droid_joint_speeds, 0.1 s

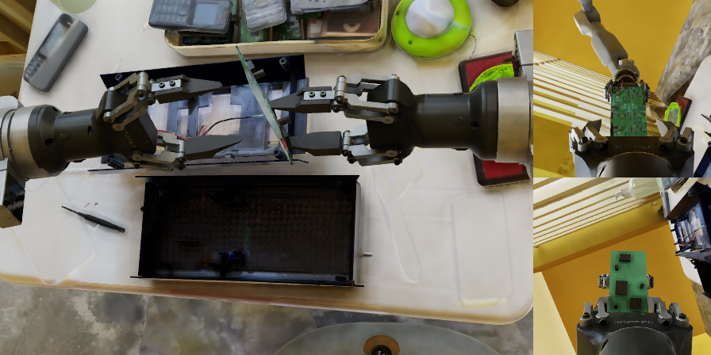R joints 4 32 -88 100 147 -41 -41, 345 -14 235, 3 100 5, -34 6 -94, 56. L joints 59 -23 8 -109 22 -47 3, 355 45 235, 12 -99 -11, -34 7 -94, 83. Camera 150 -194 853, 21 29 -93, 4 -96 -29

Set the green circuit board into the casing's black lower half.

[0.00, 0.00, 0.00, 0.00, 0.00, 0.00, 0.00, 0.55, -0.15, -0.20, 0.08, 0.03, -0.04, 0.10, 0.20, 0.17]
